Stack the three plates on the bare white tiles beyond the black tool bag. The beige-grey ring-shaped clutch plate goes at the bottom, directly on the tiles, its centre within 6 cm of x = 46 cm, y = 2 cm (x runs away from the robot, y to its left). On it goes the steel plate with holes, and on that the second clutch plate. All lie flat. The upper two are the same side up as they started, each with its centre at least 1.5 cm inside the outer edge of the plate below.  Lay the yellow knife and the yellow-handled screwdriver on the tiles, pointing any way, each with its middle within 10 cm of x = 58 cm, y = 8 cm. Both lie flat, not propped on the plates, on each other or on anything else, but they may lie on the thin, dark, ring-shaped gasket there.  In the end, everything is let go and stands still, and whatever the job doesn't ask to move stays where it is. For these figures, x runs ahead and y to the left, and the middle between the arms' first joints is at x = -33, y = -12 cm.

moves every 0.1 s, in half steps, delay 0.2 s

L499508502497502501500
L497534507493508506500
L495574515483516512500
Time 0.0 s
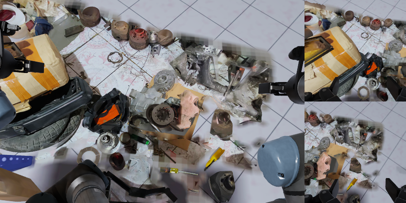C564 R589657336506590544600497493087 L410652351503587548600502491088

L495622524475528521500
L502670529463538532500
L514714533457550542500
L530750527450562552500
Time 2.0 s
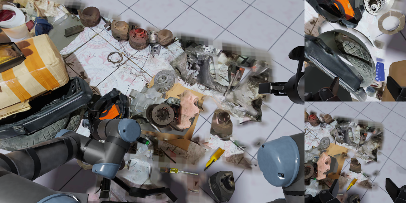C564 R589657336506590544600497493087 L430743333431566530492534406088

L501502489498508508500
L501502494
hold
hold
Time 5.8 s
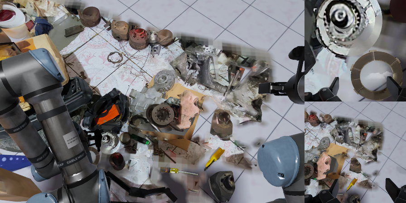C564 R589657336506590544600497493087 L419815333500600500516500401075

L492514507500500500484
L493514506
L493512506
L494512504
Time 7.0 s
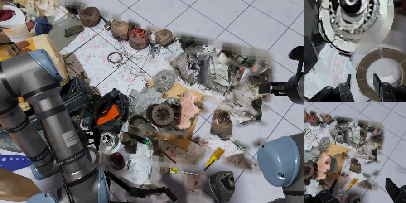C564 R589657336506590544600497493087 L416818335500600500516500401044

L500510500
L500510500
L500510500
L500510500
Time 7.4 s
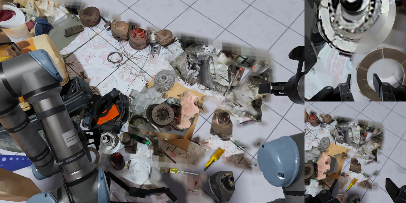C564 R589657336506590544600497493087 L416819335500600500516500401044

L498508499
L498506499
L498504499
hold
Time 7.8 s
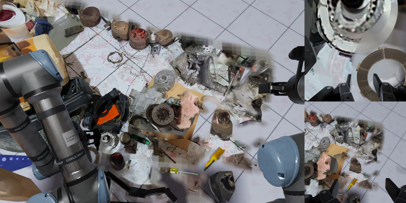C564 R589657336506590544600497493087 L416820335500600500516500401044

hold
hold
L501502498500500500460
L501500498500500500460
L503500499500500500460
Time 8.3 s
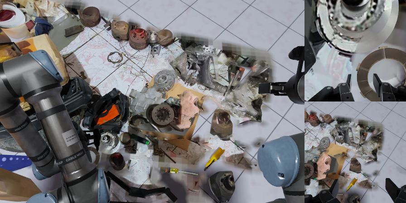C564 R589657336506590544600497493087 L416821335500600500516500401044

hold
L502500501500500500468
L500500500500500500480
L500500500500500500480
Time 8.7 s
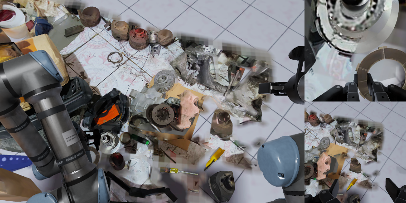C564 R589657336506590544600497493087 L416821335500600500516500401021

L500500500500500500480
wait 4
L499490497
L500480496
L499472488
L499468484
L497466479
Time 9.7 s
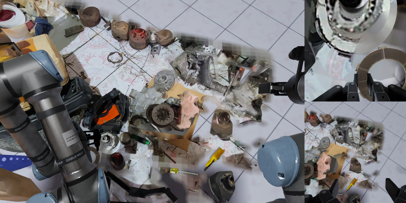C564 R589657336506590544600497493087 L416819334500600500516500401021

L496468476
L498474481
L497482488
L499490493
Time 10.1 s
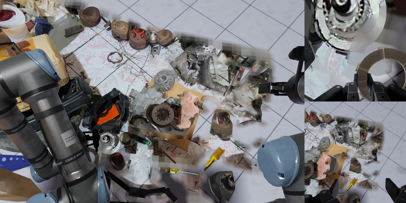C564 R589657336506590544600497493087 L416815332500600500516500401021

L499494497
hold
hold
hold
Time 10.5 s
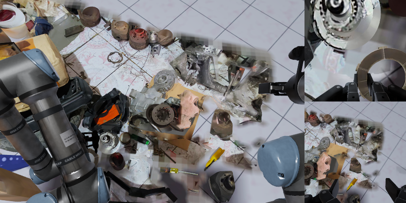C564 R589657336506590544600497493087 L416814331500600500516500401021

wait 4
L499496502498504504490
L496480505495516511490
L493456510491532524490
L493420521488550541490
L497378531487568558490
L505334542487582571490
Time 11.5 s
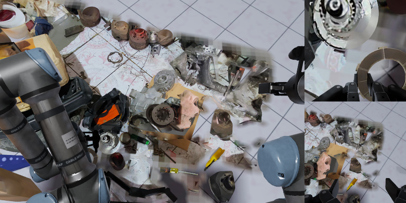C564 R589657336506590544600497493087 L415811332494600498508499400021

L521290551490592584490
L539254555495598588490
L537300543499576570490
L551282539504574568490
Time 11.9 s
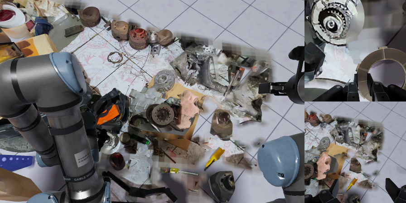C564 R589657336506590544600497493087 L416787338459591502471489405021

L560276527508570565490
L568270520510568564490
L567284513513562559490
L557326506512548545490
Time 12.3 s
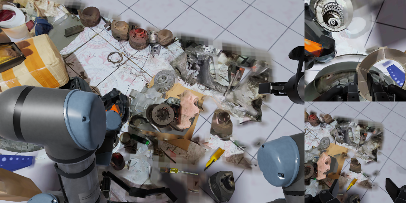C564 R589657336506590544600497493087 L422764341441579517450481415021

L539382502508532530490
L524430500505518518490
L513464500502510510490
L506482501500504504490
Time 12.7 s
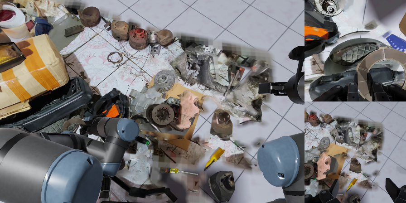C564 R589657336506590544600497493087 L428744342432566533439474425021

L504492502
L502496501
hold
hold
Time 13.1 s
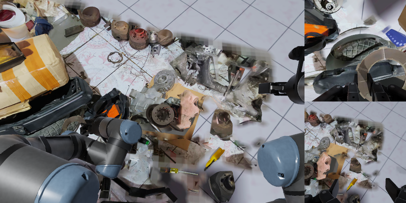C564 R589657336506590544600497493087 L429743342432565534438473426021

hold
hold
L506504511499500497490
L521508540490502489490
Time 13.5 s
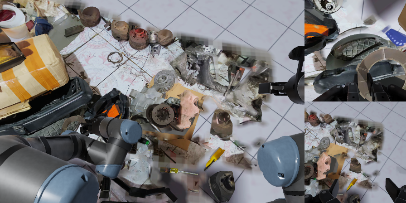C564 R589657336506590544600497493087 L429742342432565534438473426021

L543510584480506477490
L568506630468512463490
L585490671462520449490
L594464699459526440490
L593434710462530434490
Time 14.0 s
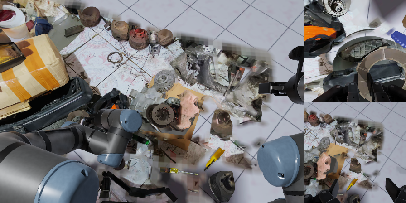C564 R589657336506590544600497493087 L436743356443577528431474432021

L585410704468532435490
L570398679477530443490
L549408637485524456490
L532434589492516470490
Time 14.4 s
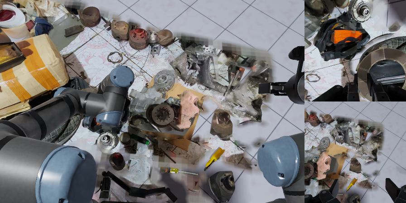C564 R589657336506590544600497493087 L446736378466591522420483443021

L516460551495510482490
L508480526498506490490
L503492512
L502498505
